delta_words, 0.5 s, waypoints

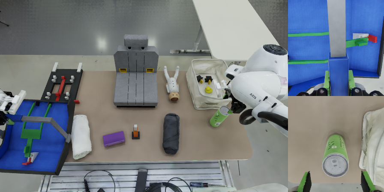R 416 694 412, -2 100 0, -3 0 100, 75. L -489 605 288, 1 100 -3, -6 -3 -100, 25. Camera 897, 2 83 55, 100 -3 0

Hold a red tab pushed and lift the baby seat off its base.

R right 12 up 1 near 2 tipright 1 L right 0 close 25
